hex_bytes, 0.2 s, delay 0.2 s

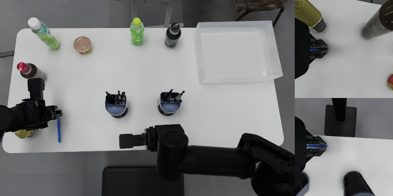R 29 830 9, -13 99 -1, -8 0 100, 14. L -360 830 114, -2 99 14, 99 0 16, 14. Camera 847, 3 98 22, 100 -3 0

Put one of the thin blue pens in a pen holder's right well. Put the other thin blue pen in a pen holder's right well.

7FF8137F77F07FD801F8C7FD7FE7FD800800800F68
